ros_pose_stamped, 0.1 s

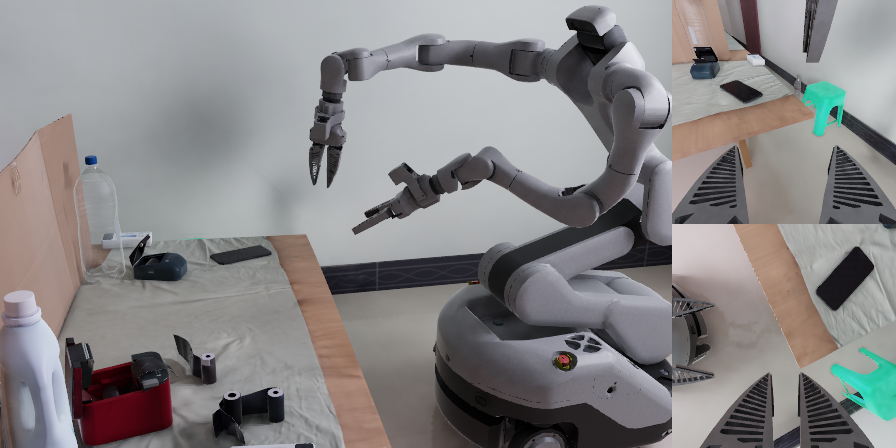R 588 -380 173, 10 -7 -99, 84 -53 12, 34. L 501 -272 74, 69 -49 -53, -56 -82 3, 119. Base. Camera 1200 1722 840, -28 -90 -34, -95 30 0
right_pose: {position: {x: 0.5885, y: -0.3798, z: 0.1728}, orientation: {x: 0.874, y: 0.481, z: 0.029, w: 0.053}}
right_gripper: {position: 0.0336}
left_pose: {position: {x: 0.5013, y: -0.2720, z: 0.0742}, orientation: {x: 0.839, y: -0.253, z: 0.457, w: 0.155}}
left_gripper: {position: 0.1191}
base: {forward: 0.0000, left: 0.0000, turn_left: 0.000}

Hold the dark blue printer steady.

right_pose: {position: {x: 0.5838, y: -0.3796, z: 0.1664}, orientation: {x: 0.875, y: 0.482, z: 0.023, w: 0.047}}
right_gripper: {position: 0.0340}
left_pose: {position: {x: 0.5104, y: -0.3019, z: 0.0947}, orientation: {x: 0.816, y: -0.282, z: 0.475, w: 0.169}}
left_gripper: {position: 0.1189}
